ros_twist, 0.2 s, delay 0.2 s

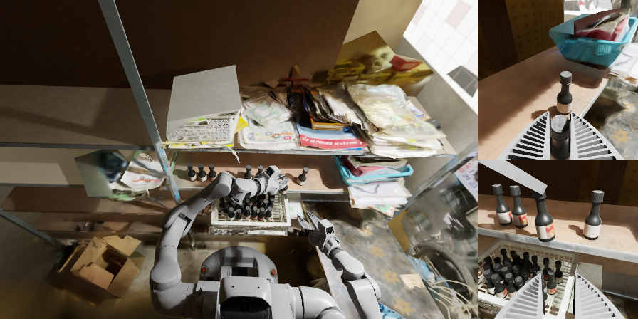R 391 -297 54, 84 27 -47, 31 -95 0, 43. L 539 -204 149, 52 -67 -52, -79 -62 0, 25. Camera -80 31 1075, 62 -1 -79, 2 -100 3

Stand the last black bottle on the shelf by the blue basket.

right_twist: {linear: {x: 0.000, y: 0.000, z: 0.000}, angular: {x: 0.00, y: 0.00, z: 0.00}}
right_gripper: {position: 0.044}
left_twist: {linear: {x: 0.047, y: -0.052, z: -0.010}, angular: {x: -0.02, y: 0.00, z: 0.19}}
left_gripper: {position: 0.015}
